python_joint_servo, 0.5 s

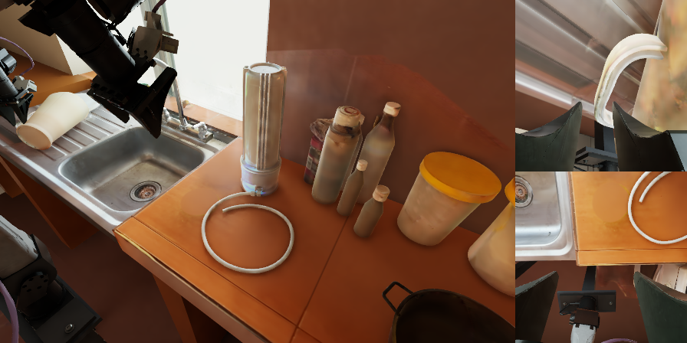R joints -12 85 110 -87 -5 -10, 272 -279 264, 48 -2 -88, -3 -100 1, 87. L joints 44 118 93 -61 3 5, 271 486 14, 8 1 -100, 63 -78 4, 34. Camera 28 -679 501, 66 39 -64, 53 -84 4
right.servo_j([-0.213, 1.479, 1.917, -1.518, -0.085, -0.167])
right.gripper.move(0.087)
left.servo_j([0.774, 2.063, 1.632, -1.071, 0.051, 0.087])
left.gripper.move(0.034)

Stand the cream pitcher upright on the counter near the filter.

left.servo_j([0.772, 2.055, 1.583, -1.059, 0.053, 0.094])
